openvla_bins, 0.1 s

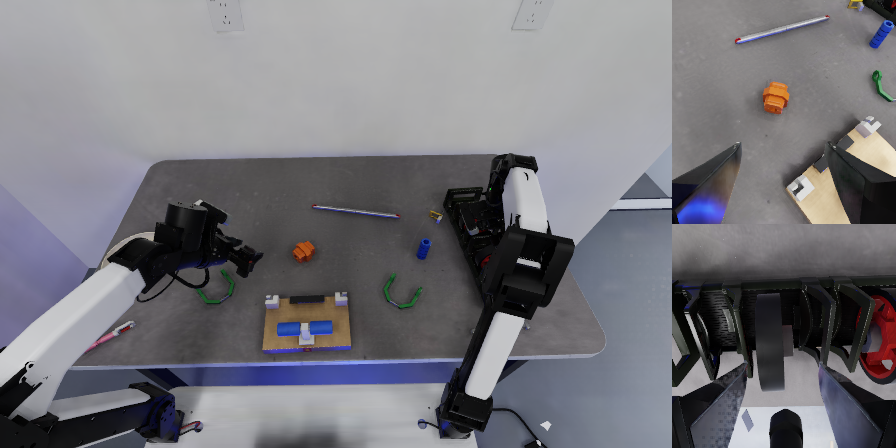R 407 31 846, 25 58 78, -4 -80 60, 50. L -193 56 728, 46 2 89, 81 39 -43, 63. Camera 815, 0 -64 -76

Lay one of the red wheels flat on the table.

131 128 128 128 128 127 144 128 128 128 129 129 130 185
